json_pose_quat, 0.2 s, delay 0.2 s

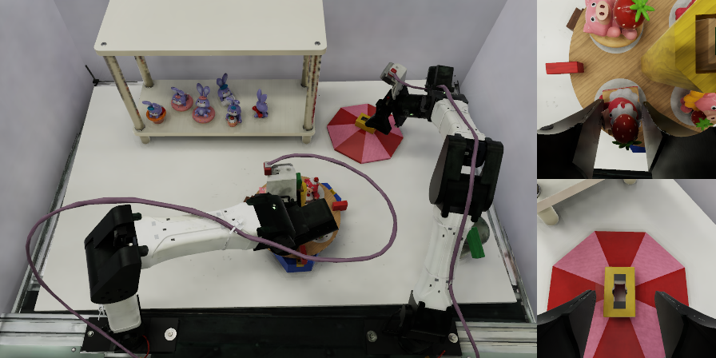R 561 -280 90, 51 71 -48, 83 -56 5, 60. L 213 -15 129, 71 5 -71, 9 -100 2, 40. Camera -178 -6 942, 53 1 -85, 1 -100 -1
{"right": {"position": [0.561, -0.280, 0.090], "rotation": [0.222, -0.754, -0.414, -0.459], "gripper": 0.060}, "left": {"position": [0.213, -0.015, 0.129], "rotation": [0.007, -0.923, -0.046, -0.383], "gripper": 0.040}}

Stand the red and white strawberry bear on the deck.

{"right": {"position": [0.565, -0.272, 0.060], "rotation": [0.234, -0.765, -0.406, -0.442]}, "left": {"position": [0.212, -0.012, 0.118], "rotation": [0.013, -0.921, -0.043, -0.386], "gripper": 0.012}}
